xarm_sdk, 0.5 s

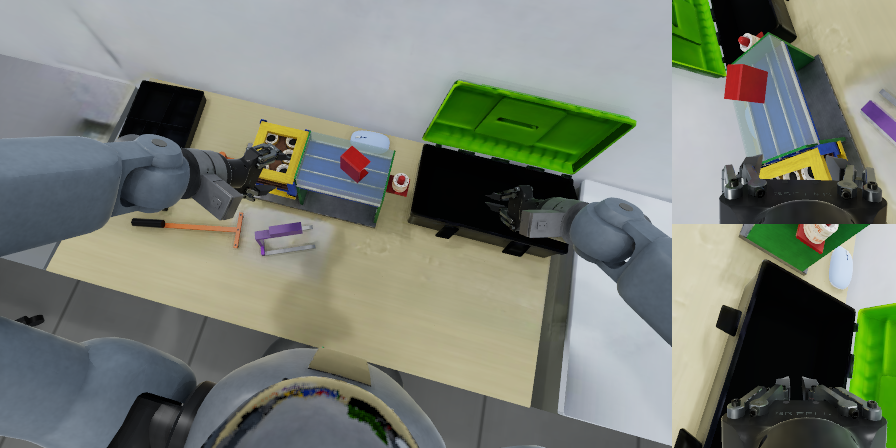R 523 -246 138, 43 36 -83, 83 20 52, 14. L 423 204 240, 50 -35 -80, -74 31 -60, 70. Camera 124 8 948, 30 8 -95, 25 -97 0
right.set_servo_cartesian([522.6, -245.7, 137.8, 147.8, -12.4, 111.4])
right.set_gripper_position(112)
left.set_servo_cartesian([423.4, 204.1, 240.4, -143.1, -5.9, -117.0])
left.set_gripper_position(577)

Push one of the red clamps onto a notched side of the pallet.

right.set_servo_cartesian([545.3, -305.6, 124.8, 160.0, -8.8, 102.0])
right.set_gripper_position(117)
left.set_servo_cartesian([432.8, 182.7, 235.5, -143.5, 0.5, -129.8])
left.set_gripper_position(575)
